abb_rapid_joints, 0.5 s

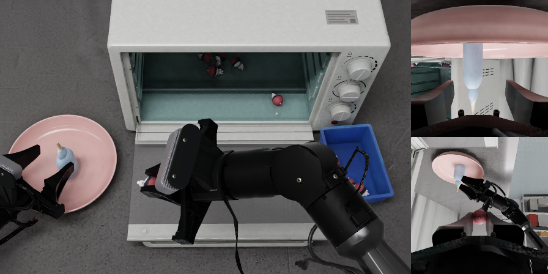R joints 34 93 -92 44 56 -60, 291 48 238, 20 79 -58, -98 20 -6, 19. L joints 14 96 -37 62 -50 -33, 403 242 74, 81 -50 -30, 52 85 -1, 65. Camera -2 -10 894, 48 -1 -87, -1 -100 1
T_ROB_R: MoveAbsJ [34.3,93.3,-91.8,44.2,56.5,-59.9], vmax, fine, tool0;
T_ROB_R: g_MoveTo 18.7;
T_ROB_L: MoveAbsJ [13.7,95.7,-36.6,61.6,-50.4,-33.2], vmax, fine, tool0;
T_ROB_L: g_MoveTo 64.6;

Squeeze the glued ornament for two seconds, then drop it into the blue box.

T_ROB_R: MoveAbsJ [34.2,94.0,-92.2,46.5,57.1,-60.0], vmax, fine, tool0;
T_ROB_R: g_MoveTo 12.4;
T_ROB_L: MoveAbsJ [12.7,77.3,-25.9,61.5,-52.3,-14.2], vmax, fine, tool0;
T_ROB_L: g_MoveTo 66.0;
